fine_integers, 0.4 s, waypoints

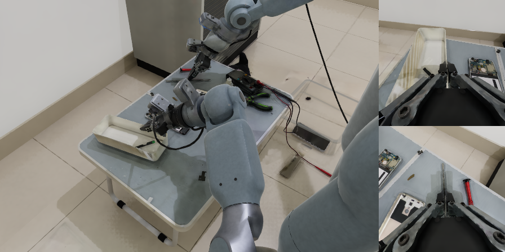R 615 -209 13, 42 31 -85, 61 -79 1, 4. L 568 84 38, 77 19 -60, 24 -97 -1, 2. Camera 93 498 703, 41 -55 -73, -81 -59 0
61452,-20924,1307,-27179,-9278,-7655,370,56788,8406,3775,-26966,-3206,-13378,245

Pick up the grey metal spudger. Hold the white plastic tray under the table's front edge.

61843,-19844,5581,-26982,-9324,-7888,0,56160,8585,6260,-26983,-3257,-13438,53
